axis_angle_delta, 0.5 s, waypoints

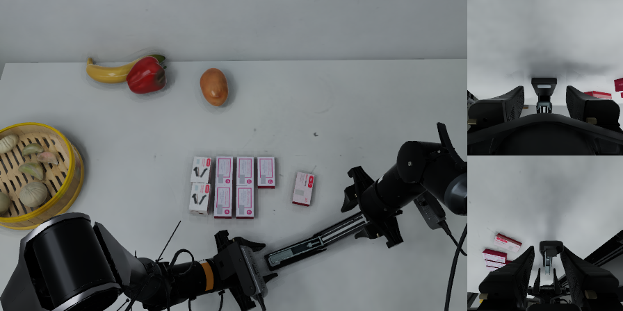R 229 -191 75, -9 24 -97, -92 -39 -1, 46. L 159 -24 27, 31 -76 -57, 93 38 -1, 52. Camera 3 2 830, 43 4 -90, 3 -100 -3

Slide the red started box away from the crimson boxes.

right position: 3.7 3.0 1.4; rotation: -0.12 -0.15 0.98 21.2; gripper: 5.8
left position: 2.5 2.4 3.5; rotation: 0.27 -0.76 -0.59 19.3; gripper: 5.2
